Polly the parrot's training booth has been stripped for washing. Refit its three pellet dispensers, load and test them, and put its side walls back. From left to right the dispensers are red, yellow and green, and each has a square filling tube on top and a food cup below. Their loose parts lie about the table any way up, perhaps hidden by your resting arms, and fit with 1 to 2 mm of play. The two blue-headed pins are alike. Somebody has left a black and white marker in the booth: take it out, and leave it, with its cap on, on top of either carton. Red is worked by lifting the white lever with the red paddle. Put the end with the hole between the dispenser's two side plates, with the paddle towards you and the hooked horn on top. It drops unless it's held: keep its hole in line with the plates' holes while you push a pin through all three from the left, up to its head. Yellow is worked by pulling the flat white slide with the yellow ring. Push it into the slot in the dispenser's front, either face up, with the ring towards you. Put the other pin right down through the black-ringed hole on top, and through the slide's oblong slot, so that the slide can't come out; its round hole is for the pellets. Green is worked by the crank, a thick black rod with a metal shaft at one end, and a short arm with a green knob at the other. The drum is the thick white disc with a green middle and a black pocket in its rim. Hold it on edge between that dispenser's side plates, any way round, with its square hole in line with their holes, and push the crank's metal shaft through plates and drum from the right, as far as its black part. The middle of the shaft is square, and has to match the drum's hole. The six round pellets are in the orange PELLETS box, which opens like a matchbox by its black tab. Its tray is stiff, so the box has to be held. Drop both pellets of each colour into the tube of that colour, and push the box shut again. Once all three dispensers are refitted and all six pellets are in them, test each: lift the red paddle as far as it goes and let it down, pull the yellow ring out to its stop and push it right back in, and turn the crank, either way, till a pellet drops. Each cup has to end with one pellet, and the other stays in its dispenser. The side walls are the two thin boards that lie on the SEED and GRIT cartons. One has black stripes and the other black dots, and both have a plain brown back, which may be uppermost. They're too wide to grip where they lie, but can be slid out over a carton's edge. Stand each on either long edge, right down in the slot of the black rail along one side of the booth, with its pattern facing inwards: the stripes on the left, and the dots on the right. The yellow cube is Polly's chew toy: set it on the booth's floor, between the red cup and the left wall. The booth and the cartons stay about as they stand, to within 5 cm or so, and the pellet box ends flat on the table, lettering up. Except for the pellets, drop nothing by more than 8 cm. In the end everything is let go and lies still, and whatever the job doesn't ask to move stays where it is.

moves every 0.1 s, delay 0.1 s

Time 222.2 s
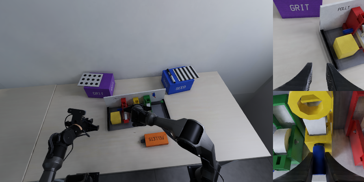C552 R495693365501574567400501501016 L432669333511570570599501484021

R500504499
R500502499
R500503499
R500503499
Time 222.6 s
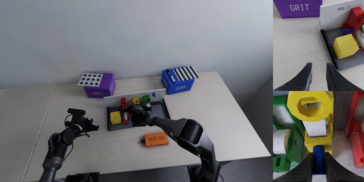C552 R495693366501574567400501501016 L432669333511570570599501484021

R500503499
R500503499
R500503499500500500515
R500503499500500500515
R500502499500500500512
hold
R499497501
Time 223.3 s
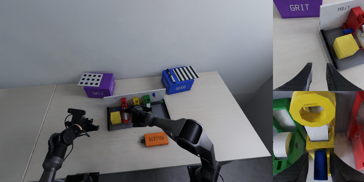C552 R496695365502574567400502501030 L432669333511570570599501484021

R499497501
R499489495
R498482488
R499473481
R498467475
R499470477
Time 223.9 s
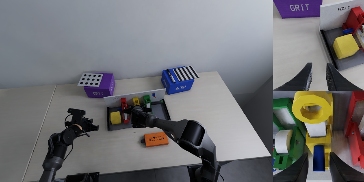C552 R495690361501574568400501500030 L432669333511570570599501484021

R500475481
R501484488
R502490493
R501493496
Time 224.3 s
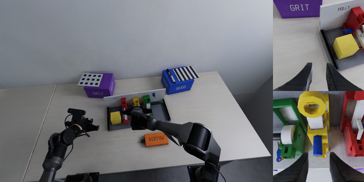C552 R495685357501574568400501500030 L432669333511570570599501484021

R501494497
R501493497
R501493497
R501493497
R501493497
R501493497
R500495498
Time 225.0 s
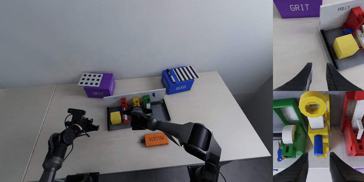C552 R495684357501574567400501501030 L432669333511570570599501484021

R500497499
R499498500
R499498500
hold
R499498500
R499498500
R499498500
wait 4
R505500499498505503500 L495505509501500505500
R512501498497509506500 L490510518502500510500
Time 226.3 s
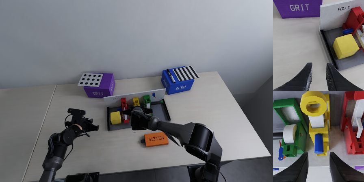C552 R496684356501574567400501501030 L432669334511570571599501484021

R523504495494518512506 L495516536508506519506
R534507493492525516506 L503521549512512525506
R541510491490532519508 L517520545513517522507
R543512489490535520505 L528518535511519516500
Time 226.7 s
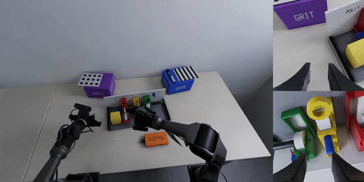C552 R504684354504580560404487524038 L433676347502566575594525475029

R540513487490536521506 L540517523509522509500
R538515486490537521505 L547519516508523508500
R525511491493525514500 L533514507505519504500
R523513491493526513500 L539517499502522501500
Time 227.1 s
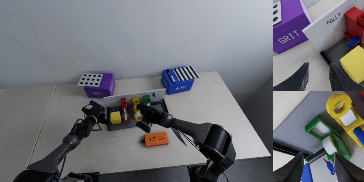C552 R516687350508587549425473560044 L446681355513559579583537458030

R524515490492529514500 L551522494500526498500
R528518488490536517507 L566531482496533497506
R527518487490538518507 L573536472495536496506
R525518485490539517507 L570536459491536495505
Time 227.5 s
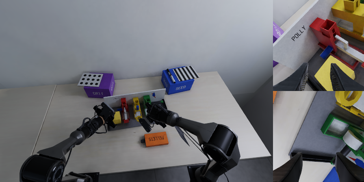C552 R525692346509592537453471584050 L465688352539559570566535434036

R522517485491539516500 L565536450489535494500
R520516485491540516506 L556535440486534494500
R519515485491540515500 L550534434484533494500
R517514485491541515506 L537529436483528495500
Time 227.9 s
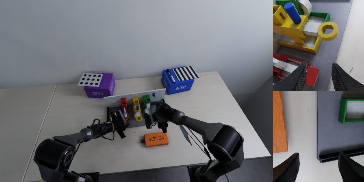C552 R532696341507597523498477597058 L487700336566562542538520410037

R516513484492541514500 L528524440484525497500
R514512484492541513505 L516517453487518498500
R513511485492541513500 L509512464490513499500
R511510486492541512506 L504509474493508500504
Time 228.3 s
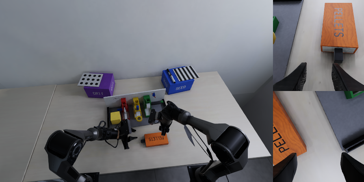C552 R538700335502599511543489590064 L495705322576563517517506402037

R510509486491541512505 L502507479494506500504
R509509486491542511506 L500506485496504500500
R509508486491542511500 L499504490497503501500
R508508486491542510505 L498504492
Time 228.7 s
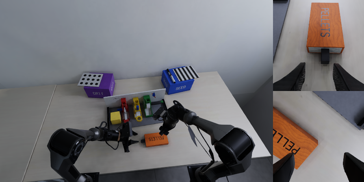C552 R541702329494600502578504562072 L496706318577563511513502401041

R506507487491542510500 L498503493
R505506488490542509505 L498502495
R504505489490542509500 L498502495
R504505489489542508506 L498502495
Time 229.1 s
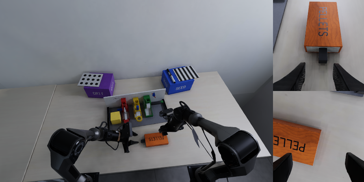C552 R542703324484599495597516520077 L496707318576564510512501401041

R504505490489542508505 L498502496
R503504491489542508506 L498502496
R502503491488542508500 L498502496
R501503493488542508505 L498502496
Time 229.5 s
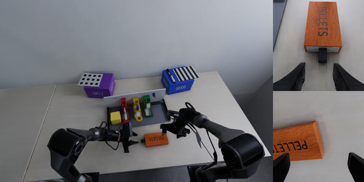C552 R543704319474596492594523473085 L496707318576564510512501401041

R501503495487541507500 L498502496
R501504497486541507505 L499502496
R501504499485541507500 L499502496
R500504501485541507506 L499501497
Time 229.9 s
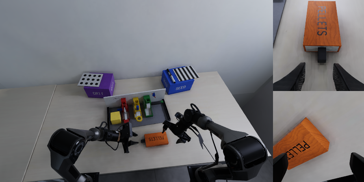C552 R542704318463593491570521432091 L496707317576564509511501401041

R500505503484541507500 L499501498
R500505505484539506505 L499501498
R500506507484538506500 L499501498
R501507506485532505500 L499501498
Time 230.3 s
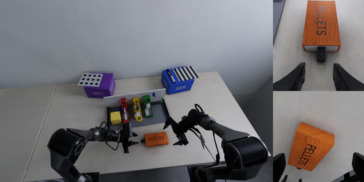C552 R541703320454589495535513407097 L496707317576564509511501401041

R502507504487526504500
R502507502490518503500
R502507501493513502500
R503507500495508500500
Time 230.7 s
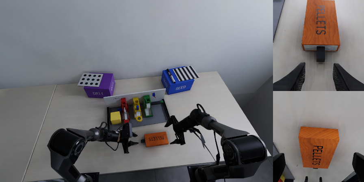C552 R540704321450586497514504401097 L496707317576564509511500401041

R503507499496505500500
R503507499497504499500
R503506499497503499500
R503506499497503499500
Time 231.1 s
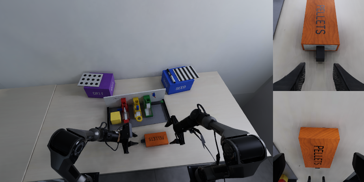C552 R540704321450586497511503401097 L496707316576564509511500401041

R503506499497502499500
R503506499498502499500
R503506499
R503506499
R503506499
R503506499
R503505499
